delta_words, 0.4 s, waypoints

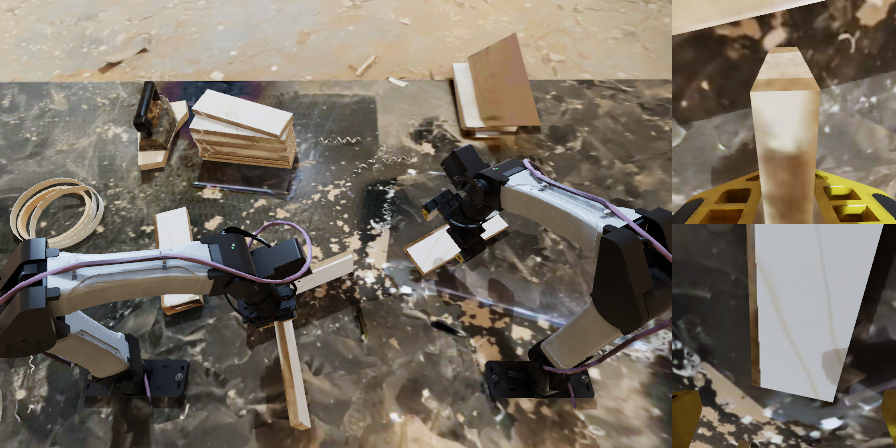R 229 771 440, -18 98 12, 55 20 -81, 94. L -117 757 251, 17 98 -3, 96 -16 24, 16. Camera 859, -1 85 52, 100 1 0

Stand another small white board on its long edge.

R right 33 down 25 away 17 tipnear 6 cw 4 tipright 7 open 1 L left 35 down 15 near 9 ccw 7 tipleft 7 close 16
